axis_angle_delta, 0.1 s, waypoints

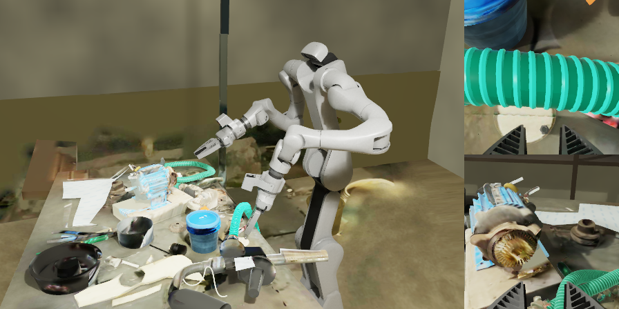R 476 -158 199, 88 4 -48, 4 -100 0, 35. L 414 295 50, 34 -17 -93, -46 -89 -1, 31. Camera 959 1629 870, -32 -88 -34, -94 34 0

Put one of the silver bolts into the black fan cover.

right position: 0.0 0.0 0.0; rotation: -0.16 0.97 -0.18 0.1; gripper: 3.6
left position: 0.2 -0.3 -2.0; rotation: -0.01 1.00 0.06 0.2; gripper: 3.2
